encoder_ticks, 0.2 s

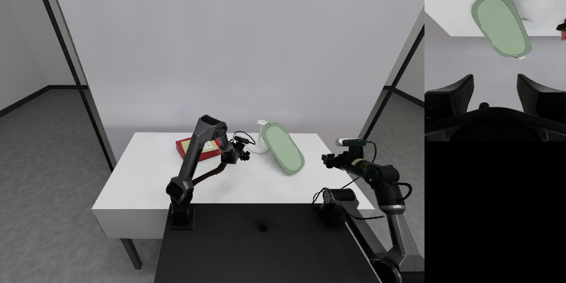R joints -3 4 -31 1 61 -1, 109 -296 324, 89 4 -46, -4 100 1, 59. L joints -44 125 -52 -26 -45 30, 413 19 124, 83 -35 -42, 49 83 28, 72. Camera -506 172 833, 81 1 -58, 2 -100 0
2009,2093,1698,2062,2741,2034,59,1552,3472,1455,1750,1532,2392,72

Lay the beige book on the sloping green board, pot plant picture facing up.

2009,2093,1698,2062,2741,2034,60,1536,3475,1471,1625,1549,2592,72
